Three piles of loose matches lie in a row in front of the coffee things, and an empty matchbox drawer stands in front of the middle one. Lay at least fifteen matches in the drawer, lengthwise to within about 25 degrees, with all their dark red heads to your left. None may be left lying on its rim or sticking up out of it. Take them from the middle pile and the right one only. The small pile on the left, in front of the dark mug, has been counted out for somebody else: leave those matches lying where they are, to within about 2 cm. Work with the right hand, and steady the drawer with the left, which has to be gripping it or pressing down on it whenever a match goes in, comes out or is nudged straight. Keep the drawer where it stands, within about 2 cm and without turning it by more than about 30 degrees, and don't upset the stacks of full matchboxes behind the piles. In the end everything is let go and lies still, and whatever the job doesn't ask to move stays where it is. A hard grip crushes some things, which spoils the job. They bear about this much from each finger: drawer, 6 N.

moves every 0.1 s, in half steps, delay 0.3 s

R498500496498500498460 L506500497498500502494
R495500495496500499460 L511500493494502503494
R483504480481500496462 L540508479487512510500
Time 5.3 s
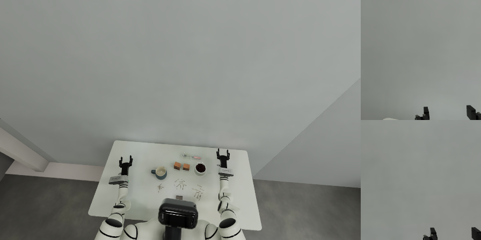C553 R590787397511496599599505489062e567748284 L406796384488500599598485512063e429749280

R487510473483502496481e455540403 L548504482481508512500e594456589
R489512461477504493492e470526407 L555502475471506512500e591420632
R478512450465502490500 L605510456452520518500e607392646
R474510435456502485500 L675540429432536519500e623376628
R485516427452502484500 L711548413426548517500e618384590
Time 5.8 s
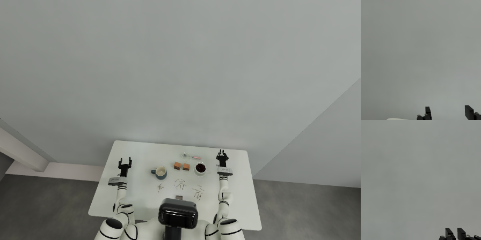C553 R585787394509507599600501491012e566753269 L402792381487502599599498513057e443745286

R501516425451500480500 L695526415436554520500e602398554
R501520431453496478500 L645508435455554524500
R483520442453492482500 L608510444465548523500
R467526446454488488500 L605524438468550518500e537458507
R461532446454486490500 L605530438470554514500e527464507
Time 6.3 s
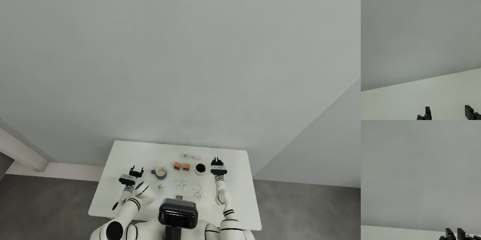C553 R575792378509547588599486497012e584748256 L436800362514550585596516475057e462726304

R461540446454486490500 L599534439475556509500
R457544447457486491500 L597538437479558507500
R455546447457484493500 L602546431480558503500e504492501
R457550445455482494500 L600544433484560498500e497494504
R457544447455482494500 L597536437487560492500
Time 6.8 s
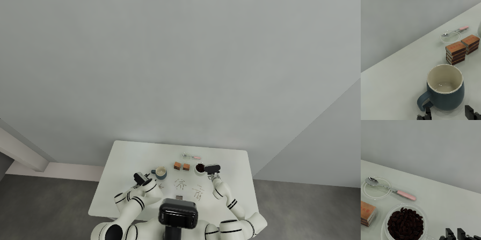C553 R566801363507576564597480514012e595739270 L460808347539571559573515433057e470718305

R457540447455482496500 L595536436489558489500
R455532449456482500500 L590532432492558483500
R458526453456482502500 L584526435495558478500
R470516470462486503500 L556520453497546478500e439526514
R479510480468488502500 L534514469497536480500e426524517
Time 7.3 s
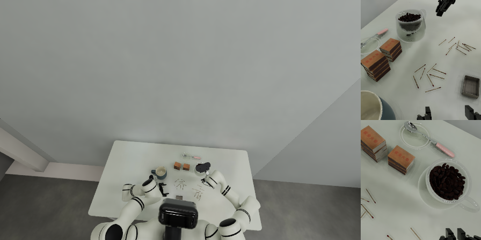C553 R555815346503597524591488539012e590735288 L489818328567572516521502402057e467720305

R489506491482492502500 L505508495501520490500
R492502499492498501500 L496504501501510494500
L496502499
hold
hold
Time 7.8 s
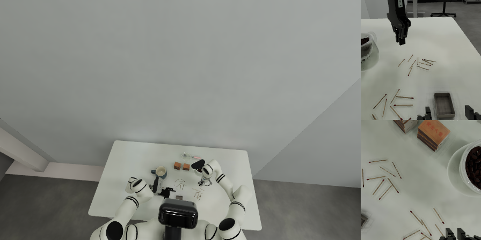C553 R550818341500600501587499549012e583731299 L498821321578562494493500400057e456726306

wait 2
R497500494500506500500 L500500500500500500495
R493500491500512500500 L502500500500500500495
R476504471500538500500 L508506497500498500495
R464508454500564500500 L514510496
R452526438498586502500 L520518496e492500503
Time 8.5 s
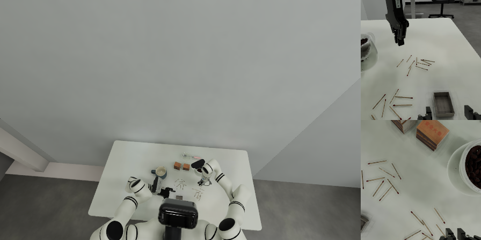C553 R550818341500600500589500546012e582732298 L498821321579561494492500400054e455727306

R447538432498602502500 L522524495e486504502
R450544436498590502500 L510526499
R455544447500574502500 L512522498
R472530467498546502500 L509514495
R486516484498520502500e499502496 L505510495
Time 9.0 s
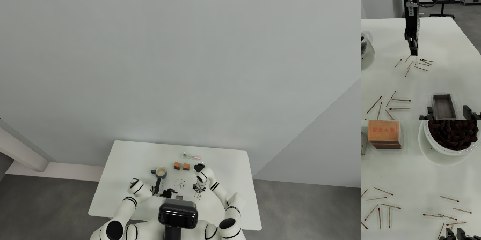C553 R539824327501600500594500466012e575742290 L502826320579561495493500400051e453728306

R498508498500508500500e509494507 L502506498
R504502503 Le495494507
R502500504 Le495492507
L495502505
hold
